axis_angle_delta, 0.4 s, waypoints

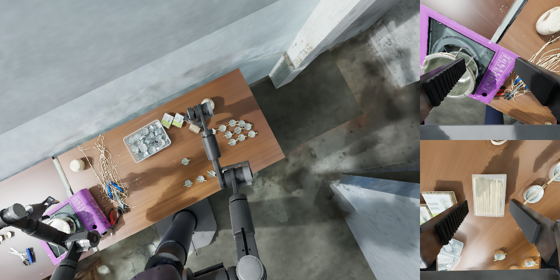R 641 -366 62, 0 0 -100, -70 -71 0, 67. L 455 431 203, -4 4 -100, 67 -74 -6, 74. Camera 436 -383 1431, 7 -2 -100, -33 -94 0

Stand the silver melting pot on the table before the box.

right position: -2.7 -1.0 6.2; rotation: 0.42 -0.74 -0.53 0.2; gripper: 6.8
left position: 0.1 0.2 0.2; rotation: 0.63 -0.34 0.70 0.2
